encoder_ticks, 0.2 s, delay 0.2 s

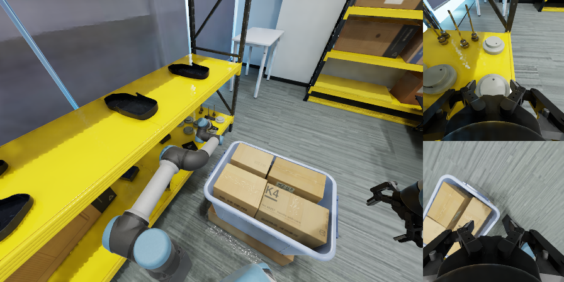R joints -216 -108 96 -78 -89 18, 363 -341 12, 1 1 -100, -81 -59 -1, 85. L joints -169 0 23 -156 -94 4, 986 556 -496, 68 6 -73, 9 -100 0, 85. Camera -18 5 487, 62 34 -71, 49 -87 1
-411,814,3139,1164,1033,2255,85,121,2047,2315,270,980,2095,85

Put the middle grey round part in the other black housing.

-411,814,3139,1164,1033,2255,85,121,2041,2324,267,979,2095,34
